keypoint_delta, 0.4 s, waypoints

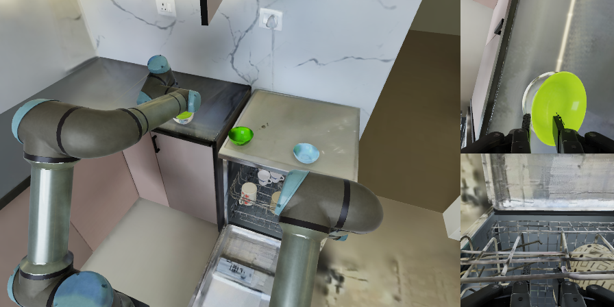R 305 1070 732, 14 93 35, -93 0 37, 26. L -242 709 1047, 6 90 43, 11 -43 89, 27. Camera 199, 0 69 73, 100 0 0

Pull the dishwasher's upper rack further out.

R491499477495501500503500497 L500500500499502496500498504
